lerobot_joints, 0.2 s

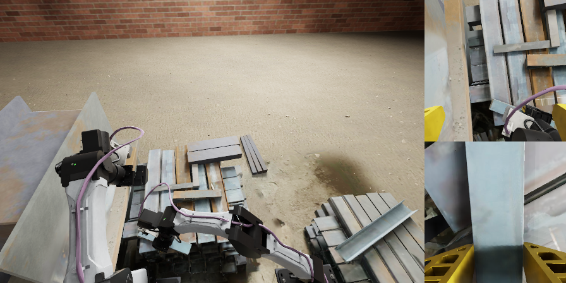R joints 72 145 125 -54 0 4, 170 244 15, 8 26 -96, 93 -37 -2, 40. L joints 12 76 97 -82 6 12, 275 324 318, 49 0 -87, -2 -100 -1, 94. Camera -110 63 858, 70 -4 -71, -7 -100 -1
{"right_j1.pos": 71.8, "right_j2.pos": 145.5, "right_j3.pos": 124.7, "right_j4.pos": -53.8, "right_j5.pos": -0.5, "right_j6.pos": 4.1, "right_grip.pos": 43, "left_j1.pos": 12.4, "left_j2.pos": 76.1, "left_j3.pos": 97.1, "left_j4.pos": -82.3, "left_j5.pos": 5.9, "left_j6.pos": 12.0, "left_grip.pos": 100}

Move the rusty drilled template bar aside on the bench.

{"right_j1.pos": 72.0, "right_j2.pos": 145.3, "right_j3.pos": 124.0, "right_j4.pos": -50.2, "right_j5.pos": 1.1, "right_j6.pos": 4.4, "right_grip.pos": 63, "left_j1.pos": 12.4, "left_j2.pos": 76.1, "left_j3.pos": 97.1, "left_j4.pos": -82.3, "left_j5.pos": 5.9, "left_j6.pos": 12.0, "left_grip.pos": 100}
